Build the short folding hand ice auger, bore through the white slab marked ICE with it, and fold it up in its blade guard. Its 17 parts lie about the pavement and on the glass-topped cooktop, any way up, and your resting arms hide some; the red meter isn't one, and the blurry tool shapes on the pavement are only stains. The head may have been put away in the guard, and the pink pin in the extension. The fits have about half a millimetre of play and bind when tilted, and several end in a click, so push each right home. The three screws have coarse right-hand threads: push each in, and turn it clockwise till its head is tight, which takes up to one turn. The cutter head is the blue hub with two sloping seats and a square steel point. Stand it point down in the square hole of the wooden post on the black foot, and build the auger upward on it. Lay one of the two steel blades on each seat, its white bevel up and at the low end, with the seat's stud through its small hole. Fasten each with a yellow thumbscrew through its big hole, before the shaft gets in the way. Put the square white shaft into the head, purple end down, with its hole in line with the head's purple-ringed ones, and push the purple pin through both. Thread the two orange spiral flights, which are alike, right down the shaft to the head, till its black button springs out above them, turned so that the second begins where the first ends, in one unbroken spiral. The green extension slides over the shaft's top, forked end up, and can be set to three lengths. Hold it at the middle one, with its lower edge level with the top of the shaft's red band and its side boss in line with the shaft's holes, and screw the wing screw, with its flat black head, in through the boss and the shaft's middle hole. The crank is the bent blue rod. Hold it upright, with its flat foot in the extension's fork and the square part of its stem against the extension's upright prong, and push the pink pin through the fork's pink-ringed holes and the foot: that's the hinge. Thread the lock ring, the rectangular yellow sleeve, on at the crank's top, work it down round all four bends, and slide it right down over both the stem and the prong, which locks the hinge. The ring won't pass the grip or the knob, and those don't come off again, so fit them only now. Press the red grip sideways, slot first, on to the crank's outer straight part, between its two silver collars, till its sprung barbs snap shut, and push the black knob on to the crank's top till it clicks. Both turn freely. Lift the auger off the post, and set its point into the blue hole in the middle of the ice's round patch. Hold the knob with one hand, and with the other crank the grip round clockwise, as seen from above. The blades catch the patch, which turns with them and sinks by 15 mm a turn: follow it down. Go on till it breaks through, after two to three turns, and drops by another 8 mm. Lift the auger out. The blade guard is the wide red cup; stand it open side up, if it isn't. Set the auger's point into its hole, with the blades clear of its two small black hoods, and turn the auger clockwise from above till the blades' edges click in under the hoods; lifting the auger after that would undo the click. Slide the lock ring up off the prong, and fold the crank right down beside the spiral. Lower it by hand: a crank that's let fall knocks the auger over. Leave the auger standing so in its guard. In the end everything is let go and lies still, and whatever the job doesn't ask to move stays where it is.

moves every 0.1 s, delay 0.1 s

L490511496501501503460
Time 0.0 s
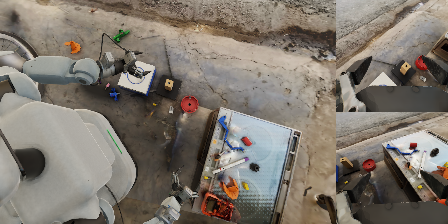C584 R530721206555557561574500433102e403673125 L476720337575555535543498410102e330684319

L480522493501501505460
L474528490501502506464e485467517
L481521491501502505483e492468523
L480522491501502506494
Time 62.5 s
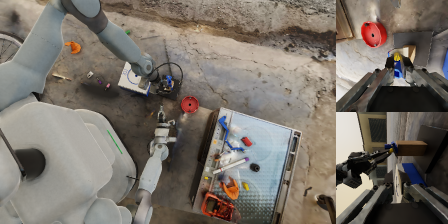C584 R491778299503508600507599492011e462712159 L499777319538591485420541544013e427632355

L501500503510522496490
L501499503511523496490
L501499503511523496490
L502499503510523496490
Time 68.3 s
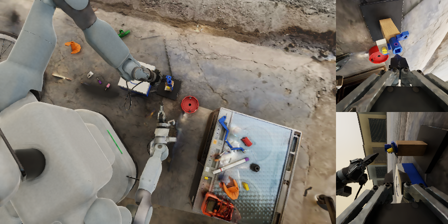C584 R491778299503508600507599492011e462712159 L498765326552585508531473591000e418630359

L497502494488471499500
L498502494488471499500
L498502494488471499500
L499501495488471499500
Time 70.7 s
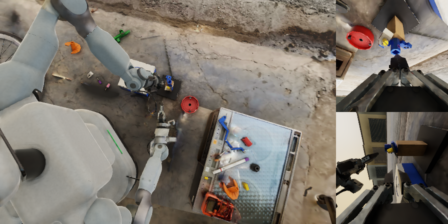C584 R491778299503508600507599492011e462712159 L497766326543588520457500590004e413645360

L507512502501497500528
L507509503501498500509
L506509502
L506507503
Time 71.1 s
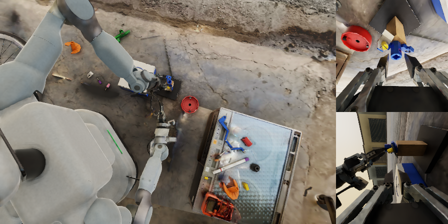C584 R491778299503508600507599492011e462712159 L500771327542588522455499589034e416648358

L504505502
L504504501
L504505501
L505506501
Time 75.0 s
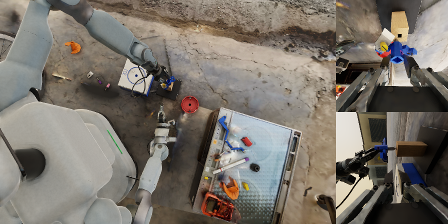C584 R491778299503508600507599492011e462712159 L502767325543588478543501590026e412633361

L502499508502529500490
L503499508501529500490
L503499509501529499490
L502500509502528499490
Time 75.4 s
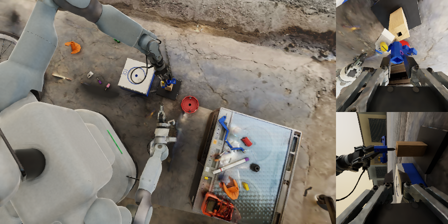C584 R491778299503508600507599492011e462712159 L501766324530587461578501562026e420631358

L501502508501516500490
L502502506501504500490
L500501504
L499500501
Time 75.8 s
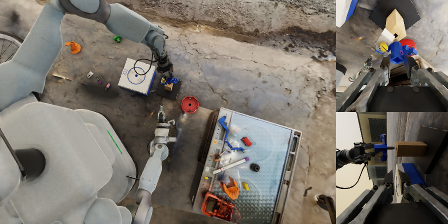C584 R491778299503508600507599492011e462712159 L502766326522588457589500546026e426632355

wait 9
L500501500502501501490
L500501500505502502490
L502501498504502502490
L502501497
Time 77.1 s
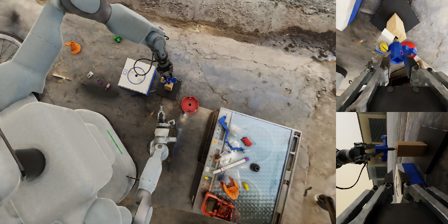C584 R491778299503508600507599492011e462712159 L502767326520590461590500544026e427631355

L500506500
L499509501
L499512499
L499512499
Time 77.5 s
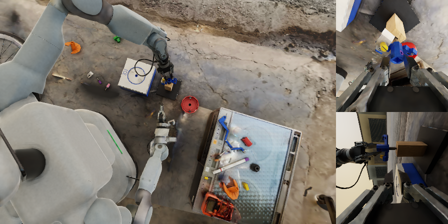C584 R491778299503508600507599492011e462712159 L502769326519590461590500544026e428632354

L500508499
L500507500
L501507500
L500508500
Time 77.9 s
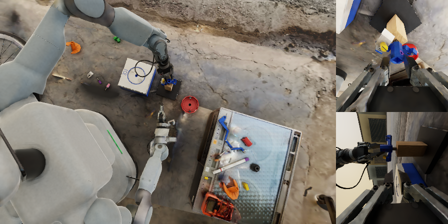C584 R491778299503508600507599492011e462712159 L502771326519590461590500544026e429634354

L501508500
L501508500
L501508500
L501505500
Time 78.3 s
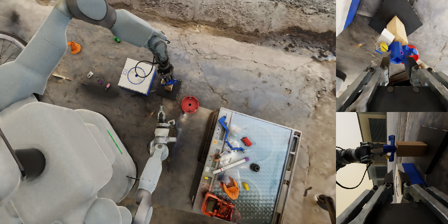C584 R491778299503508600507599492011e462712159 L502774326519590461590500544026e430636353

L501502500
hold
hold
L501501500500499500514
L501500500500499499509
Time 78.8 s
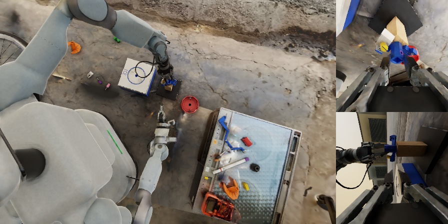C584 R491778299503508600507599492011e462712159 L502775326519590461590500544026e430637353

L500500500500500499507
L498500499
L498500499
L498500499
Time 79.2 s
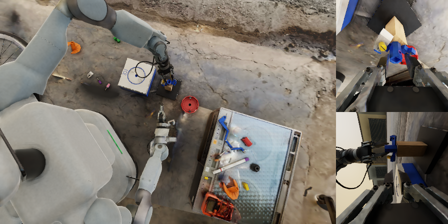C584 R491778299503508600507599492011e462712159 L502775326520590462590499544034e430637353

hold
hold
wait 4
L496485507500500501523
L493469514500500501523
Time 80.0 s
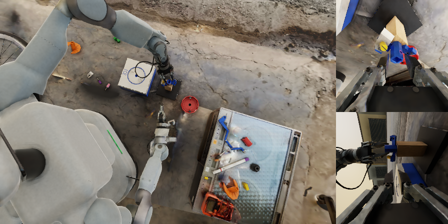C584 R491778299503508600507599492011e462712159 L501774326519590461590500544037e428636354

L486470512494487498516
L474480502488475497500
L462490496484472498500
L467489493484473498500
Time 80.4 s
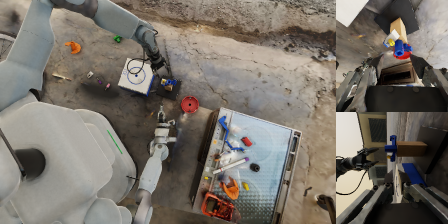C584 R491778299503508600507599492011e462712159 L494764331531585458577503564056e412630360

L469491494483473498500
L468493494483473498500
L467496495483473499500
L468496495482473499500
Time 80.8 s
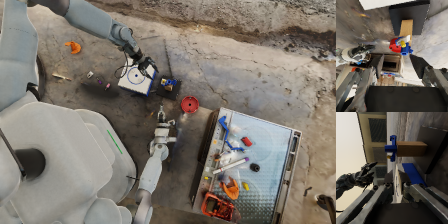C584 R491778299503508600507599492011e462712159 L481760331552573456546519587056e387633364

L469497496482473499500
L468499497482473500500
L469500497481474500500
L469500498481474500500
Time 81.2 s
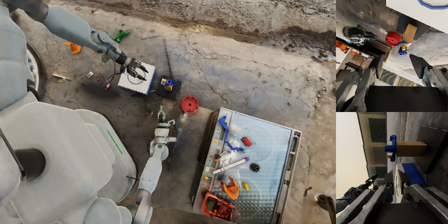C584 R491778299503508600507599492011e462712159 L469759332570561463510542590056e368636363

L468502499481475500500e468509490
L468503498480475500500
L468505500480475500500
L468505499479476500500
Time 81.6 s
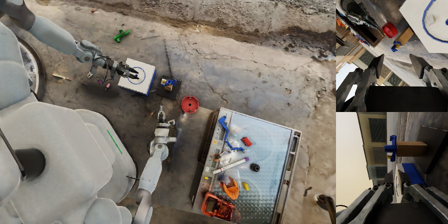C584 R491778299503508600507599492011e462712159 L456759333583551477479566572056e356639359

L467506499479477500500
L467507499479477500500
L467509499478477500500
L467509499478477500500
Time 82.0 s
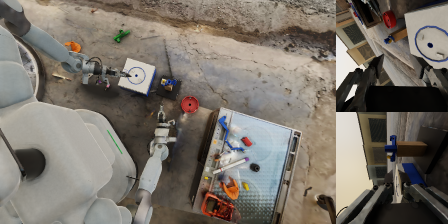C584 R491778299503508600507599492011e462712159 L444760334589545493461584537056e353642357

L467510499477478499500e494512496
L467510499476479499500e495513496
L466513501477479499500
L467513501477479498500
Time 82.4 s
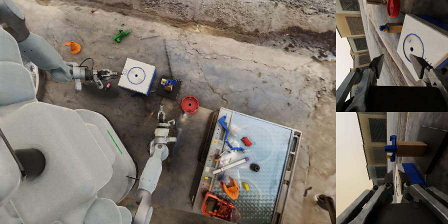C584 R491778299503508600507599492011e462712159 L430763335590542509458590493056e351646356

L466515500477479498500
L466514502477479497500
L466515501476479496500
L465517502477479497500e493515493
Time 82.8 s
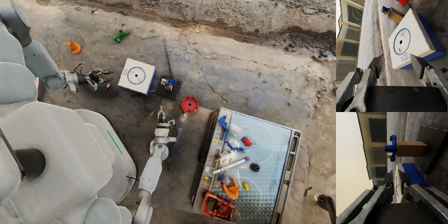C584 R491778299503508600507599492011e462712159 L417768336588543523473582450056e352653355

L464518503477480497500e491514492
L463518504477479496500
L462520505478478495500
L462521503478478495500
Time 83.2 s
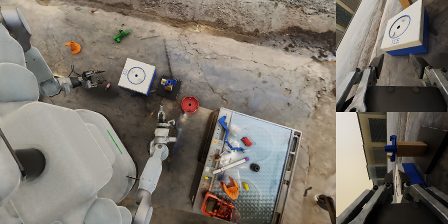C584 R491778299503508600507599492011e462712159 L402775338582547534499560420056e350658352

L460523504479478496500e487512488
L459524505480477496500e483510487
L456525509482475497500
L474517503489487498500
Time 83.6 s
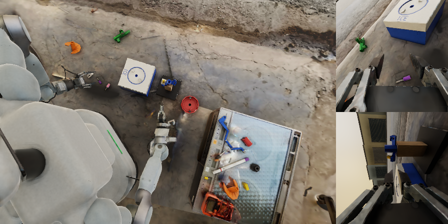C584 R491778299503508600507599492011e462712159 L387784339572553544530533410056e344663347

L463518512486480496500e403477423
L443527523482473497500e401479404
L424534530479465497500e411484401
L401539543478460500500e427486409
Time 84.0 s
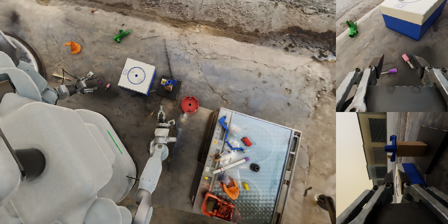C584 R491778299503508600507599492011e462712159 L386793333569558544543516411056e328664333

L385542550478458501500e444489421
L407524543487469501500e465490446
L444506529496483501500e482493472
L480499512501496501500
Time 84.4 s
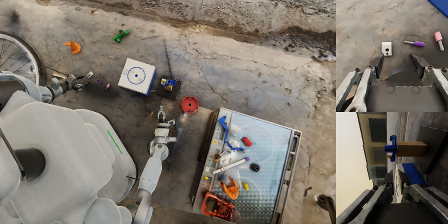C584 R491778299503508600507599492011e462712159 L359806342550569552573499432056e312663312

L499499503
L498500500
hold
hold
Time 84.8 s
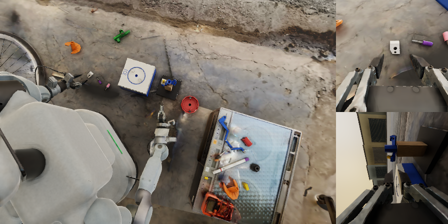C584 R491778299503508600507599492011e462712159 L357806344549569553574499433056e311662310

L502506505500499500493
L505511509500499500493
L506509510501500499495e497512482
L505507508e496510478
L500507509
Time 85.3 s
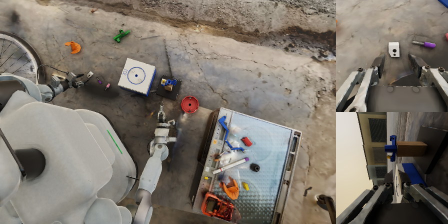C584 R491778299503508600507599492011e462712159 L360809346550569553574499432050e311666307

L502505509
L504504506e498507485
L504504505e497507481
L500504506
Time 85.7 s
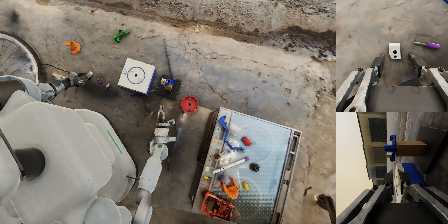C584 R491778299503508600507599492011e462712159 L361811348550569553574499432050e311669302

L501504507
L504505505
L504503503e500506490
L502502501e499504490
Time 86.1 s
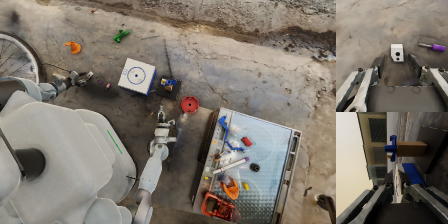C584 R491778299503508600507599492011e462712159 L362813350549568554574499433050e311671299

L499500502
L498500501
hold
hold
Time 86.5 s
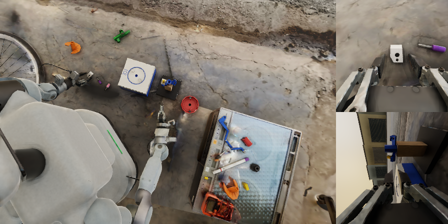C584 R491778299503508600507599492011e462712159 L362813350549568554574499433050e311672297

L499500500500499500460
L499500500500499500460
L499500500500500500461
L500500500500500500474
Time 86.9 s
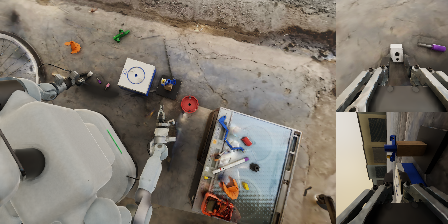C584 R491778299503508600507599492011e462712159 L362813350549568554574499433027e311671297

L500500500500500500474
L500500500500500500474
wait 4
L500485500
L500470500
L521463493501507501490
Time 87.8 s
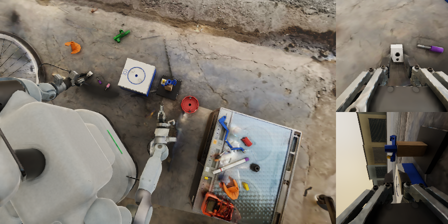C584 R491778299503508600507599492011e462712159 L361810350549568554575499433027e310668298

L543463483501514502490e491469511
L556463478501517502490e495472513
L554462481502517502490
L556463481502519502490
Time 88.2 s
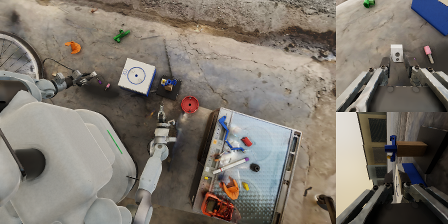C584 R491778299503508600507599492011e462712159 L376796344555570546560505420027e307656304

L556465480502520503490
L556467479502520503490
L557467479502520502490
L558468480502521503490
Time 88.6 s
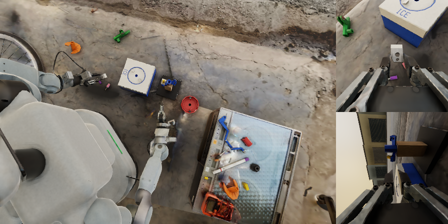C584 R491778299503508600507599492011e462712159 L397783337562572531534510407027e311646319

L558468481502523503490
L560469481502524503490
L559471481502524504490
L561472482502525503490
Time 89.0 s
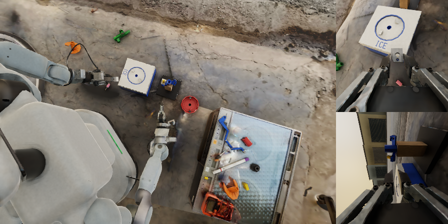C584 R491778299503508600507599492011e462712159 L419772330564576512501514401027e322639335

L563472484503526503490
L562475487504527504490
L562476487504528504490
L568477491503527502490
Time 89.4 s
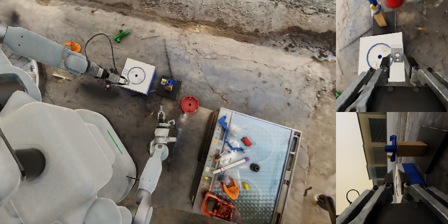C584 R491778299503508600507599492011e462712159 L440763323557582490461516409027e333643345

L571479495504529502490
L570484498504529503490
L568487498504530504490
L563493501504529504490
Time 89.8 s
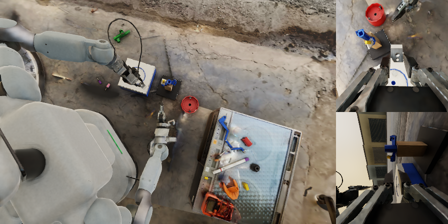C584 R491778299503508600507599492011e462712159 L464758318542586471426514435027e346670343

L557498503504529504490
L552504505504529505490
L550508506505529505490
L546513508505528506490e589491504
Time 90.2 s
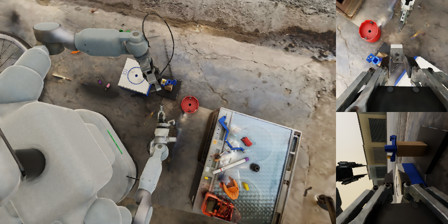C584 R491778299503508600507599492011e462712159 L486758318520590461404511475027e381683347

L543517509504528506490e589481500
L537523515505527506490
L533528516505526507490
L524532518504519506490
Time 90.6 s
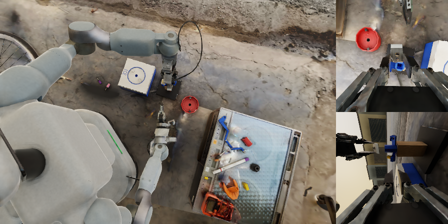C584 R491778299503508600507599492011e462712159 L502766320497592462402504519027e415679345

L518532520503511504490e553482477
L505521517502504503490e528485491
L499506514503500502490
L500499505
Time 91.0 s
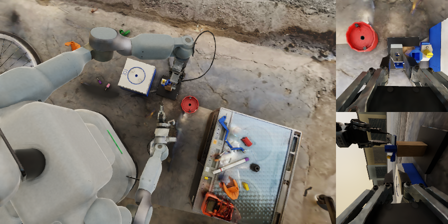C584 R491778299503508600507599492011e462712159 L508776325487593466406499534027e434675337

hold
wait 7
L501503502
L501505503
L500504503
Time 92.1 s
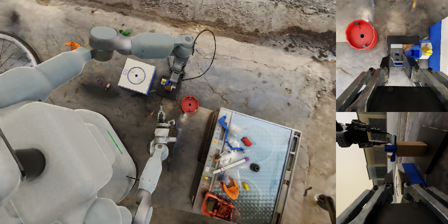C584 R491778299503508600507599492011e462712159 L509776326487593466406499534027e434675337

L500504502e505491503
L500504501e506489503
L498504506
L499504503
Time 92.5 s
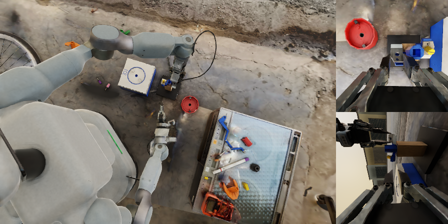C584 R491778299503508600507599492011e462712159 L509777326487593466406499534027e436673337

L500504501
L500504501
L500503501e505494500
L500502500e504494501
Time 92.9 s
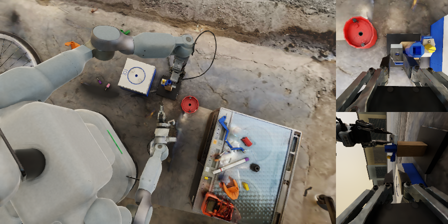C584 R491778299503508600507599492011e462712159 L509779327487593466406499533027e436672337

L499501502
hold
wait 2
L499501501500500500514
L499501501500500500505
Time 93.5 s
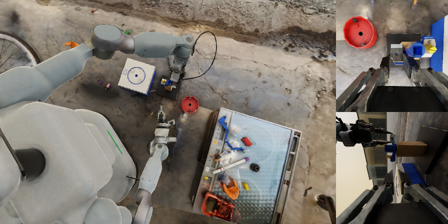C584 R491778299503508600507599492011e462712159 L509779327487593466406499534027e437671337

hold
hold
hold
hold
